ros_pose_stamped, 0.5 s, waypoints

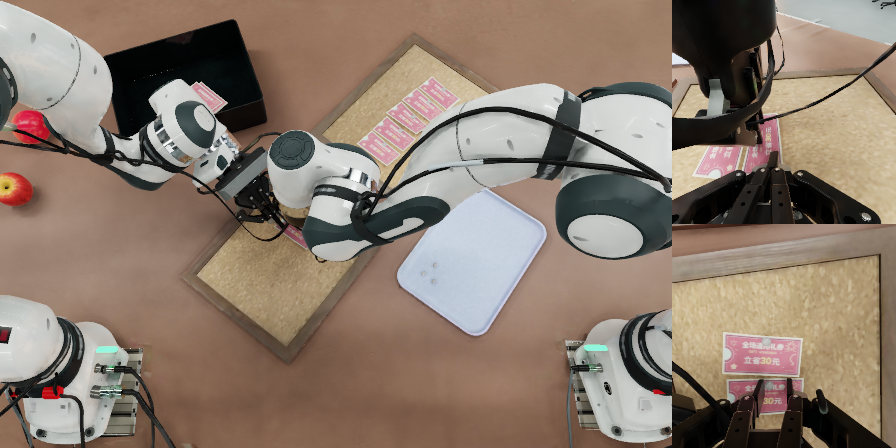R 263 92 20, -1 1 -100, -68 -73 0, 29. L 277 147 21, -53 -55 -64, -72 70 0, 0. Camera -91 12 1038, 34 1 -94, 0 -100 -1
right_pose: {position: {x: 0.2627, y: 0.0916, z: 0.0197}, orientation: {x: -0.930, y: 0.368, z: 0.008, w: 0.001}}
right_gripper: {position: 0.0291}
left_pose: {position: {x: 0.2769, y: 0.1474, z: 0.0214}, orientation: {x: 0.352, y: -0.835, z: 0.167, w: 0.390}}
left_gripper: {position: 0.0000}

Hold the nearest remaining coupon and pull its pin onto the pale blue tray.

right_pose: {position: {x: 0.2656, y: 0.0937, z: 0.0161}, orientation: {x: -0.930, y: 0.368, z: 0.001, w: 0.000}}
right_gripper: {position: 0.0000}
left_pose: {position: {x: 0.2771, y: 0.1475, z: 0.0177}, orientation: {x: 0.349, y: -0.836, z: 0.163, w: 0.391}}
